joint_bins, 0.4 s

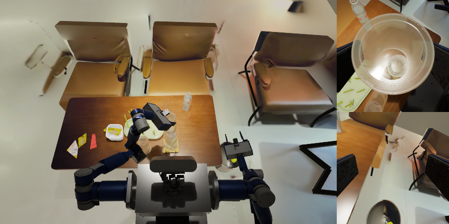R joints -137 69 120 -144 32 35 -14, 392 -413 172, 93 -4 -38, 9 -95 31, 86. L joints -132 -124 133 -114 -12 128 -10, 404 6 387, 33 -49 -81, -82 -57 1, 73. Camera -138 11 1414, 50 0 -87, -1 -100 -1

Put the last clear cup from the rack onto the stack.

128 128 128 128 128 128 128 255 133 125 138 124 131 131 124 206
